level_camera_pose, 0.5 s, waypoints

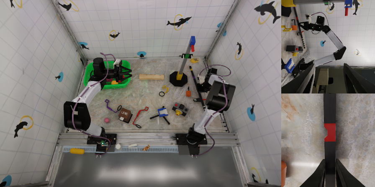R 434 922 545, -2 97 23, 100 1 6, 14. L -89 634 508, 100 5 5, 5 -100 -3, 41. Camera 945, -3 87 50, 100 4 0
R609730386498597523600501506014 L478659377600505505505400497041

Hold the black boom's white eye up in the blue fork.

R606704385492591541599511496000 L478659377600505505505400497040
